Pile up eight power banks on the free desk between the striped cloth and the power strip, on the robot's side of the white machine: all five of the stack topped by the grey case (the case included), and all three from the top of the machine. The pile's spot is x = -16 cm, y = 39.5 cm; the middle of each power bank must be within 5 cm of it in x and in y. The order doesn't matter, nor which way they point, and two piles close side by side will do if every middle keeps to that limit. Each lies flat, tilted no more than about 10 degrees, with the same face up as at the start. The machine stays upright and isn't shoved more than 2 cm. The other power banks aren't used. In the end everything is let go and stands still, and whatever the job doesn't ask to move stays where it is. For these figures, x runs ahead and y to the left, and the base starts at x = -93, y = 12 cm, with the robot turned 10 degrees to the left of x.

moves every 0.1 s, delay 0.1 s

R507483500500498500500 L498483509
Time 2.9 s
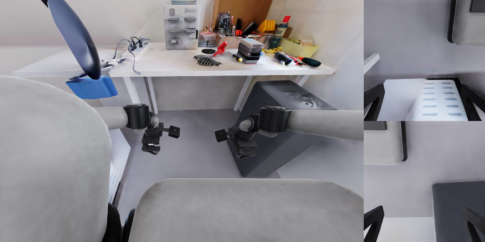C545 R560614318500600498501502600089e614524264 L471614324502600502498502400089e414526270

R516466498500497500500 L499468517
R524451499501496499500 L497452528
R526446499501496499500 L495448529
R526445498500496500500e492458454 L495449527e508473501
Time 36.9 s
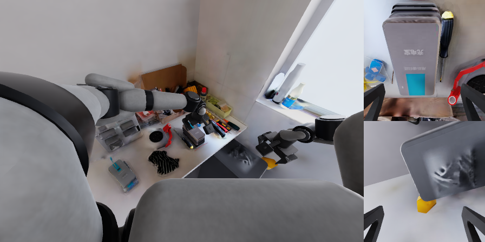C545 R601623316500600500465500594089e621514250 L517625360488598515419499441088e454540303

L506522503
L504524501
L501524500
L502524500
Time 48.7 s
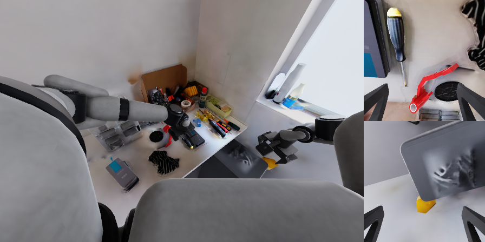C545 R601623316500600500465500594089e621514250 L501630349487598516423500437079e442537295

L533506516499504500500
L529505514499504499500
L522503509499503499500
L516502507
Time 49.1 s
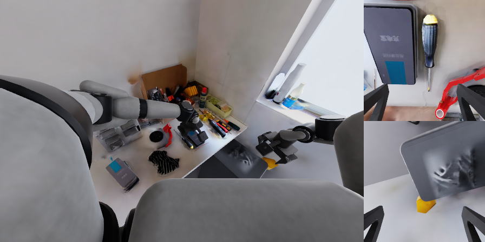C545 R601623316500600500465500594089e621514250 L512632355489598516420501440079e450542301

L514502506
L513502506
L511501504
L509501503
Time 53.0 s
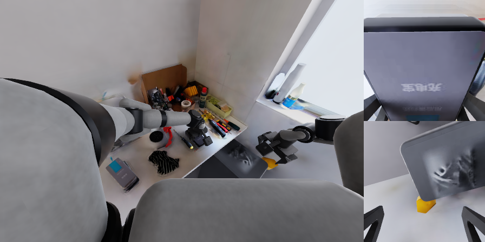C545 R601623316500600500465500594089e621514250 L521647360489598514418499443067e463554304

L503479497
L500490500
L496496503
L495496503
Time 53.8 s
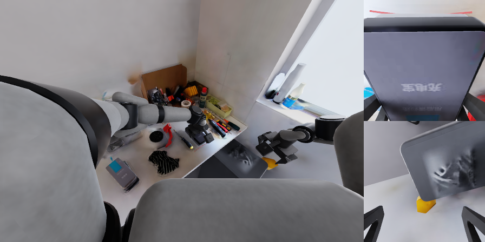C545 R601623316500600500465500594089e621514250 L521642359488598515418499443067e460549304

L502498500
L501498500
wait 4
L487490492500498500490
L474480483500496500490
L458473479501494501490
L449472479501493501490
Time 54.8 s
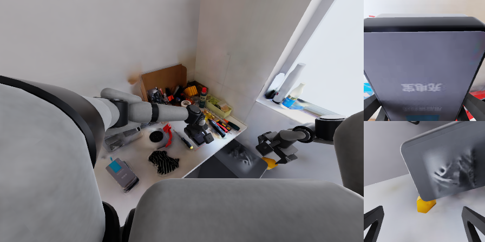C545 R601623316500600500465500594089e621514250 L515635353490598515420501440067e452544301

L454476481500494501490
L461482484500495501490
L467484485501495501490
L478490490501497500490
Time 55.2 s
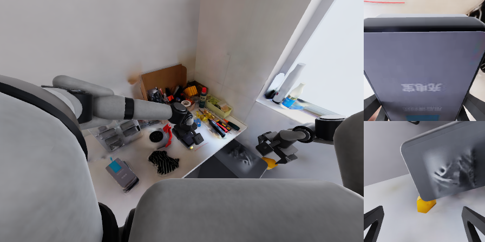C545 R601623316500600500465500594089e621514250 L500627345488598513424499435067e440535294

L477492490501497500490
L472492485500496500490
L466489481500495500490
L474494490501496501490
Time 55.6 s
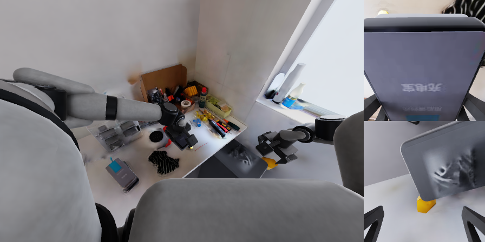C545 R601623316500600500465500594089e621514250 L491624339487598513427499432067e433529288

L475496489501496501490
L471496485501496500490
L468495480500496499490
L472498489500496501490
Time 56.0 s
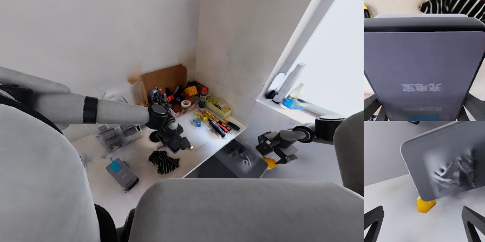C545 R601623316500600500465500594089e621514250 L481622333486598513431500428067e428524280

L475499488500497501490
L474499484501497500490
L468499479500496499490
L473500487500496501490
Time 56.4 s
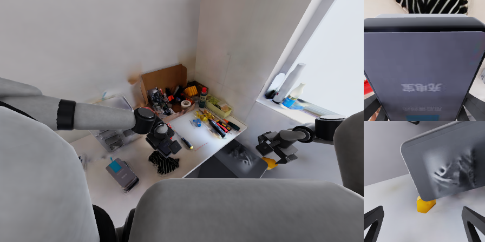C545 R601623316500600500465500594089e621514250 L471622326486598511434499425067e424520272

L476499488501497500490
L473498486501498500490
L466499480500496500490
L474500486500496501490
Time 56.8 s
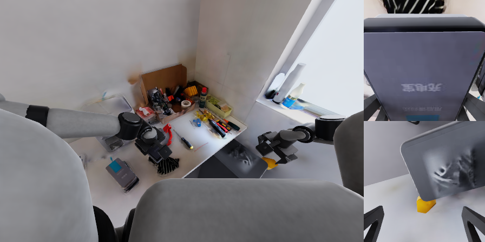C545 R601623316500600500465500594089e621514250 L461622320485598510438499422067e421516263

L477499487
L473498485501499500490
L466499480
L474500486
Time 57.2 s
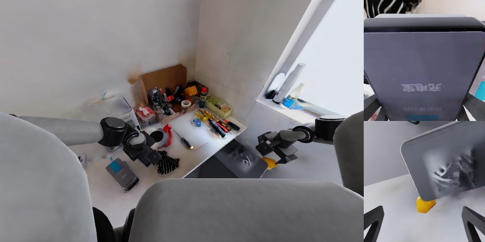C545 R601623316500600500465500594089e621514250 L452622313485598510439499421067e419513254

L476499487
L471499486
L463500479
L473501485
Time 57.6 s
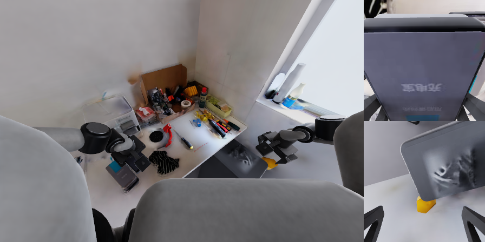C545 R601623316500600500465500594089e621514250 L443622307486598511438500421067e419510246

L477503488
L479505490
L477507486
L479507486
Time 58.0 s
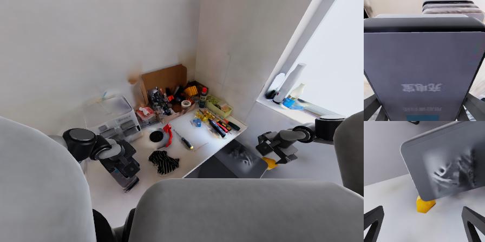C545 R601623316500600500465500594089e621514250 L435623304485598512439500421067e419509240

L485506489
L490508492
L494510494
L496510494
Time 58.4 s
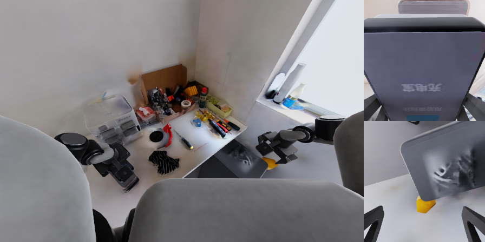C545 R601623316500600500465500594089e621514250 L431624302485598512439501421067e419509239

L496510495
L496509496
L497509496
L498509496
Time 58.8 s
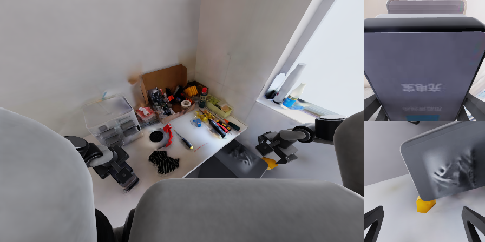C545 R601623316500600500465500594089e621514250 L430627301485598512440500420067e419510240

L498507496
L498505496499499500523
L498503497500499500523
L498503496499499500519
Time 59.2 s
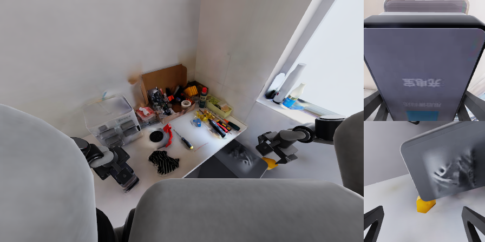C545 R601623316500600500465500594089e621514250 L430628302485598512440501420086e419510241

L499503496
L498504495
L499503496
L500501498
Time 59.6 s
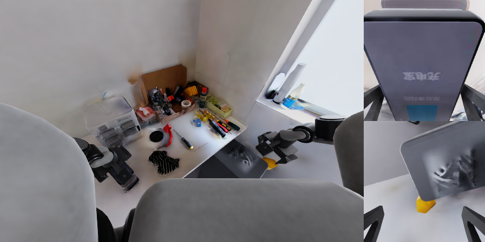C545 R601623316500600500465500594089e621514250 L429629301485598512440500420089e419510241

hold
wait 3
L500484499
L500468499
L499452502
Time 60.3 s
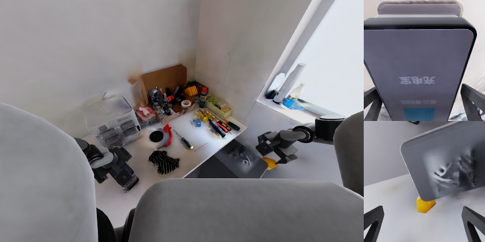C545 R601623316500600500465500594089e621514250 L431625299485599509439498421089e419509237

L496445504
L497448505503499501500
L497454504
L499473501
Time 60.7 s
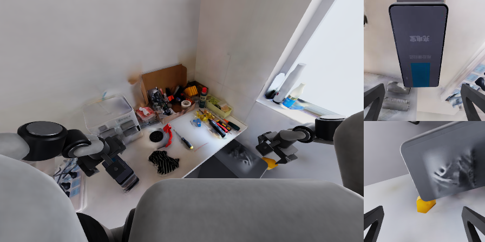C545 R601623316500600500465500594089e621514250 L430607299485598510440498420089e422505225

L498487503
L500496501
L500497500
L500497500
L500497500
L500497500
L501498500
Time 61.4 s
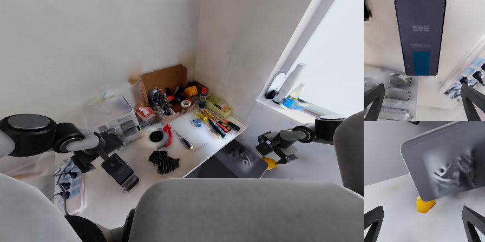C545 R601623316500600500465500594089e621514250 L429604300484598511440500420089e424505222

L501498500
hold
hold
hold
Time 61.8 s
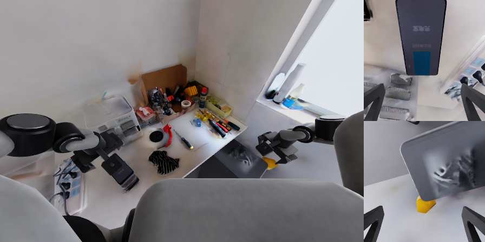C545 R601623316500600500465500594089e621514250 L429604300484598511440500420089e424505221

hold
hold
hold
hold
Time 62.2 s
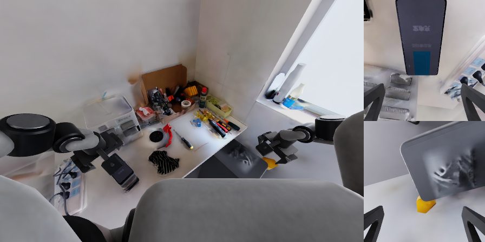C545 R601623316500600500465500594089e621514250 L429604300484598511440500420089e424505221

hold
hold
hold
hold
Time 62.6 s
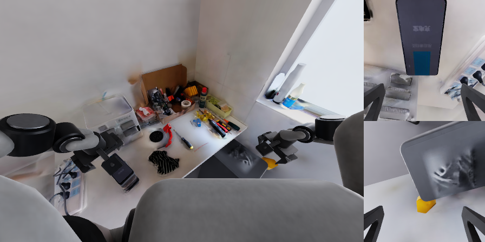C545 R601623316500600500465500594089e621514250 L429604300484598511440500420089e424505221

hold
hold
hold
hold
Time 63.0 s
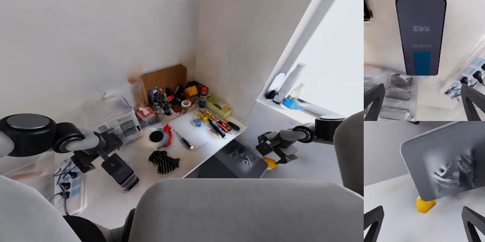C545 R601623316500600500465500594089e621514250 L429604300484598511440500420089e424505221

done
